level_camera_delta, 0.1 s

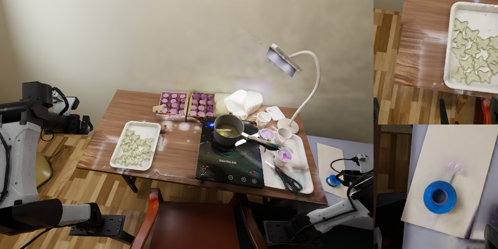R 728 784 316, 4 89 45, 100 -1 -7, 89. L -417 535 415, -1 87 49, 100 1 0, 98. Camera 847, 0 78 62, 100 0 0

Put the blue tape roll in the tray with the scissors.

R502518504502499501499
